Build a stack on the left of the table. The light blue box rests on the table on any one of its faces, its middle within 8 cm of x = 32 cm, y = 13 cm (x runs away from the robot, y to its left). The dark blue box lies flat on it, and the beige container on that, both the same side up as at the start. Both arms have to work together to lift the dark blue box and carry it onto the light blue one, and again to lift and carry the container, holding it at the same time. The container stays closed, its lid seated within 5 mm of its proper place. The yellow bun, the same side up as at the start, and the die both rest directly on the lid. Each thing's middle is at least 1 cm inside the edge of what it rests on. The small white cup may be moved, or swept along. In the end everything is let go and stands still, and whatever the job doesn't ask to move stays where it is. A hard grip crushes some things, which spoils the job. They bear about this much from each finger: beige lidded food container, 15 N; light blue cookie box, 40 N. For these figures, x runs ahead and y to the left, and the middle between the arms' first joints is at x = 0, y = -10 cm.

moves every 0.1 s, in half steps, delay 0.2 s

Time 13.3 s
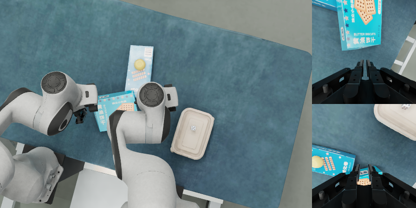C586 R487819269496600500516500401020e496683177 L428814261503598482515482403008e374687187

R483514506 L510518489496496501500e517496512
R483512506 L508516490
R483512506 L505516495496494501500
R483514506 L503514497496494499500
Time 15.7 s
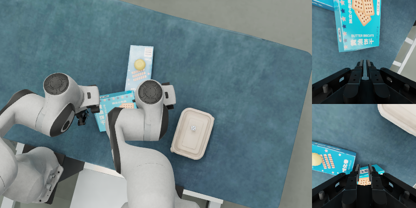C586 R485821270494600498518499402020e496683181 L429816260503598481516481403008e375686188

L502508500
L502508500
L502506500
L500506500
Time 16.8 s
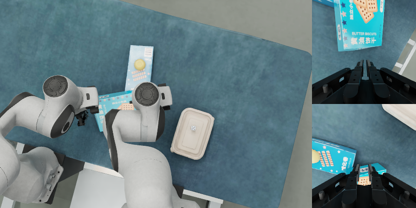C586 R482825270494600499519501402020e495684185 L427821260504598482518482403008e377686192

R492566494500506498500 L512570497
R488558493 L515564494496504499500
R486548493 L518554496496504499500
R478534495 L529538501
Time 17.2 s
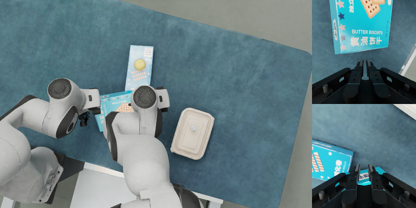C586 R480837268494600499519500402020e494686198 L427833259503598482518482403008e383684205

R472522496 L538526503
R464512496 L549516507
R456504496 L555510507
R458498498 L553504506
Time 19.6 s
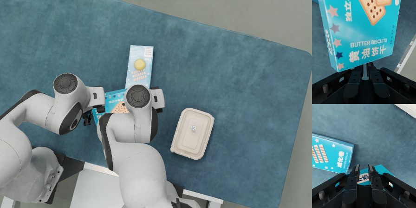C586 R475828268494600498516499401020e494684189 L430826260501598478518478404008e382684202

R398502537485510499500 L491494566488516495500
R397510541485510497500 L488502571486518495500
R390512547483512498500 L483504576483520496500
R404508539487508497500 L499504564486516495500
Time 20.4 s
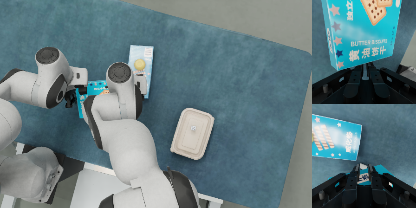C586 R460831277492599486506487401020e491688204 L414828274500595468509468406008e383684216

R400504545489510496500 L491508564485516497500
R396504547487510497500 L489510564485518495500
R387504554487512497500 L479512569483520496500
R400500546491510496500 L493510557485516497500
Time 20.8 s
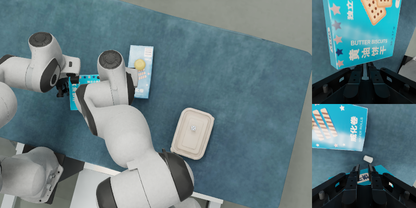C586 R451834282492597478500478402020e488693214 L405830283499592461503462408008e383686227

R399506549491510496500 L491514558485516497500
R397508549489512496500 L489518558483518498500
R401506548491510496500 L492518553485518495500
R404514547491510498500 L495526548485516495500
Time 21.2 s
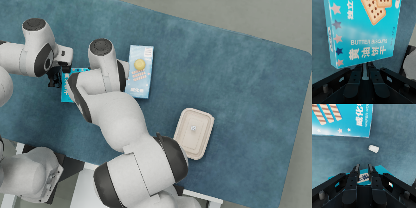C586 R442836287491596472495472404020e486698223 L397832291497590456498456410008e382689238

R412522544493508498500 L503532540487514497500
R426516534497506497500 L517524529489512496500
R437518527 L528526516491510498500
R446514523 L537524508493508498500
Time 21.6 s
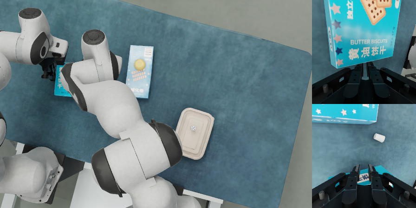C586 R435841291490594467491466406020e483703230 L390837297495588452495452413008e382693247

R451512520 L540522505495508497500
R452504522 L542516504497508497500
R452502522506502499500 L542514504499508496500
R452500524508502498500 L541512507499508496500
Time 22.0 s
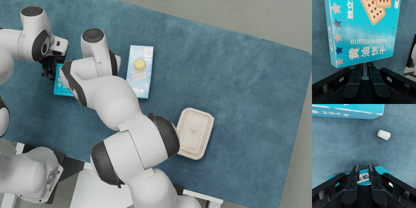C586 R435845291490593465490464407020e482707234 L389841298495586450494449414008e382695252

R452502524508502498500 L541514507499508496500
R453504526510500498500 L541514507499508496500
R451504526510500500500 L541514507500506498500
R451504526510500500500 L540518505500506498500
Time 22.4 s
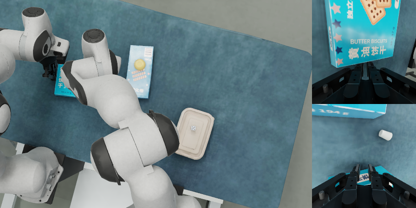C586 R435847290490593464490463408020e482708235 L390843298495586449494449414008e382696254

R451504526510500500500 L540518505500506498500
R453504526510500500500 L540518505500506498500
R453504526510500500500 L540518505500506498500
R453504526510500500500 L540518505500506498500
R453504526510500500500 L540518505500506498500
R453504526510500500500 L540518505500506498500
R453504526510500500500 L540518505500506498500
R453504526510500500500 L540518505500506498500
R459504524510500500500 L536516504500506498500
R462502521510500500500 L532514505500506498500
R479500517510500500500 L517510502500506498500
R495498512510500500500 L504508501500506498500
R514488507510500500500 L490494500500506498500
R532478503510500500500 L477482499500506498500
R555448499508500498500 L467450500
R581418495508500498500 L459420500
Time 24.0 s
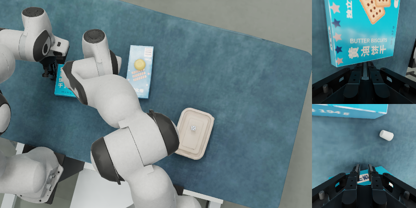C586 R435848291490593465490464407020e483707234 L389843298495586449493449414008e381696253

R601400501508496500500 L455388500
R613390502511492504500 L455368502
R614408512514484509511 L461380501502506501500
R610432521517478512511 L467404498502506501500
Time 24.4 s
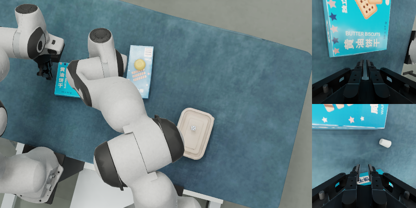C586 R444840293489594469493468405020e487703230 L385834298496585448492448415008e380693248

R604456531520474516521 L474438494502506501500
R598472538523472517511 L477466491500506502500
R572482526517480512510 L479482491499506502500
R568482527517480510511 L481488488499506502500
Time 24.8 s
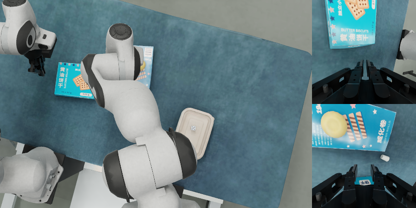C586 R457833300483596476509478403041e492698225 L384823299497587450492450414008e379690241

R562480526519480512510 L481488488499506502500
R557480525517482510510 L481488488499506502500
R557480521516484508510 L481488490499506502500
R552482519514486507510 L481488490499506502500
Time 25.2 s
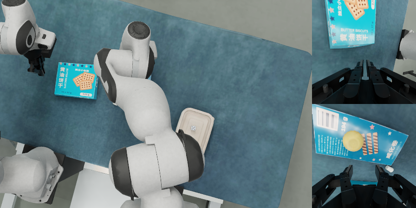C586 R465832306478596482520487403051e496698225 L384823299497587450492450414008e379689240

R543482515512488507509 L482488492499504504500
R536482512510490506500 L482488492
R531484509509492504500 L484488492
R527484508507494504500 L484488494
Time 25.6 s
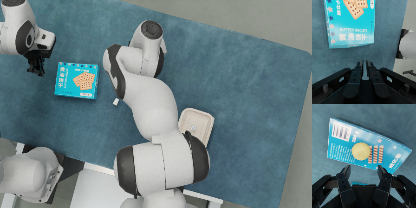C586 R470832309475596486528493404061e499698225 L383823299497586450491450414008e379689240

R527486508507494504500 L484488494
R527486510507494502500 L484488494
R529486511507494502500 L484488494
R525486510505496503500 L484488494
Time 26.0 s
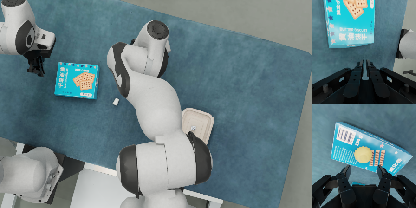C586 R473831310473596488532497405061e500698225 L383823299497586450491449414008e379689240

R520488507 L488488495
R515488505 L493488496
R511488504 L497492497
R511488504 L499496496
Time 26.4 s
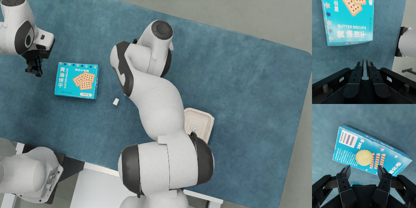C586 R474831311472595489534499406061e501698225 L381822298495586449491449415008e379689240

R511490504
R513490503
R513490503
R513490503
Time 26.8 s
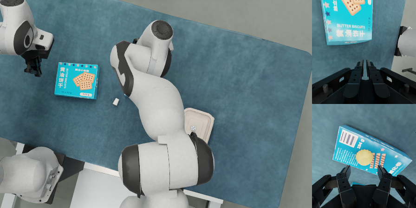C586 R474831311472595489534499406061e501698225 L381822298495586449491449414008e379689239

R513490503
R513490503
R509490502
R506492499
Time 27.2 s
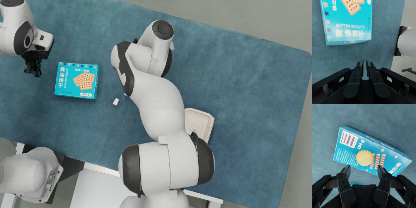C586 R475831312472595490533500406061e501698225 L381822298494586449491449415008e379689239

R501494496
R499494494
R499494494
R501494494
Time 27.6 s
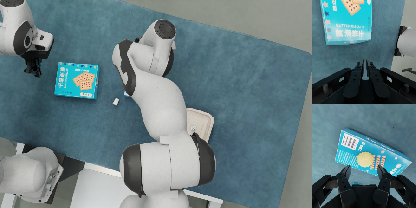C586 R476830312471595490533500406061e502698225 L381822298494586449491449414008e379689239

R501494494
R502496493
R502496493
R502496493
R502498493
R502498493
R502498493
R502498493
R502498493
R502512493
R501524494
R501546494
R501566496
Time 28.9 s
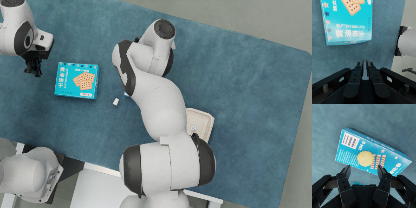C586 R476830312471595490533500406061e502698225 L381822298494586450491449414008e379689239

R500572502
R500570508
R498558511
R499546513
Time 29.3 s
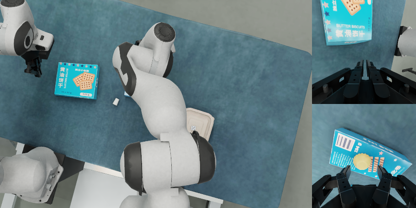C586 R476836310471595489533499406061e502699227 L381822298494586450491449414008e379689239

R499532515
R500524516
R500520516503500497460
R500520516503500497460
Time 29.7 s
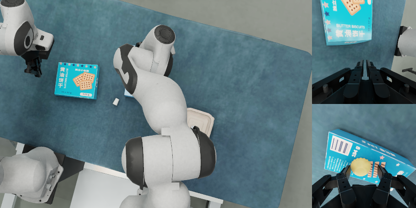C586 R476839309471595488533498406061e503701229 L381822298494586450491449414008e379689239

R499520515503500497461
R498522511501500498476
R500524508501500498477
R500524508501500498477
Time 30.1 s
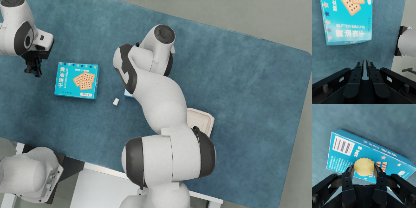C586 R476839310471595489533499406044e502701229 L381822298494586450491449414008e379689239

R500524508
R500524508
R500524508
R500522508
R500508508
R500494508
R504464501501498498490
R509434496
R526426471501492498490
R540424445500488498490
R546440435500488498490
R556460417500488498490
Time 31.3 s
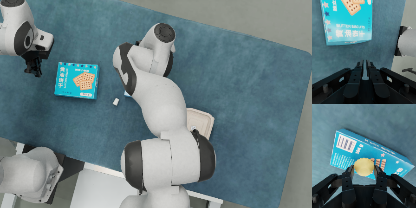C586 R477833310472595489536500407044e502698225 L381822298494586450491449414008e379689239

R558476408500488498490
R559486402498486500490
R545488421498490500490
R543486422500490502490
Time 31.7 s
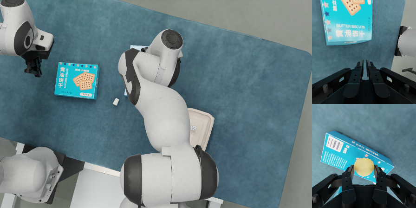C586 R485830300474596487542500409044e503693217 L381822298494586450491449414008e379689239

R545484419500488502490
R549482412500488502490
R539482429500492502490
R540480425500492502490
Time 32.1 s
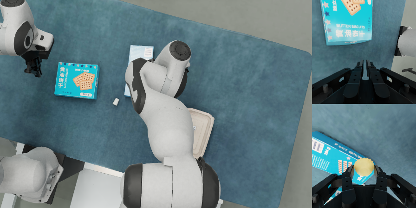C586 R492830290475596485548499413044e503691212 L381822298494586450491449414008e379689239

R541482422500490502490
R547482413500488502490
R538482427500492502490
R540482425500490502490
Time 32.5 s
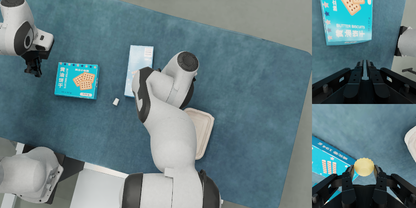C586 R499830280476596484553499415044e503688206 L381822298494586450491449414008e379689239

R543482420500488502490
R549484412500486502490
R540484427500490502490
R544484424500490500490
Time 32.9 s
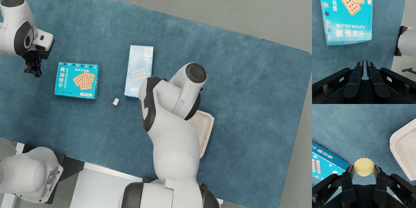C586 R504830272476596483558500418044e502687201 L381822298494586450491449414008e379689239

R545482419500488500490
R552484409500486498490
R544484426500488498490
R545484421500488498490
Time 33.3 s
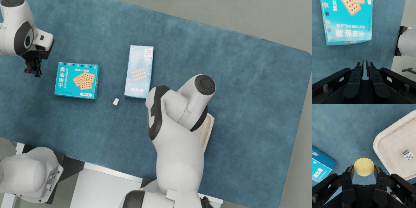C586 R511830261476595482562501422044e502685195 L381822298494586450491449414008e379689239

R548484419500486498490
R553486411500484498490
R542486426500488498490
R539486431500488498490
